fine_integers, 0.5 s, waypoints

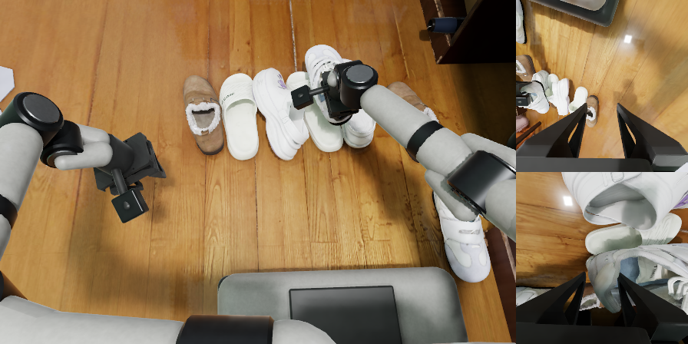R 577 -58 156, 7 -11 -99, 99 12 6, 50. L 357 347 294, 0 -33 -94, -32 89 -31, 47. Camera 75 167 977, 39 -3 -92, -5 -100 1
57672,-5800,15647,20016,22553,-463,5009,35724,34749,29447,4930,-30001,5086,4747

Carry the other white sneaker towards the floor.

57553,-5576,15366,20030,22568,-375,0,35661,34770,29353,4943,-30011,5078,4833
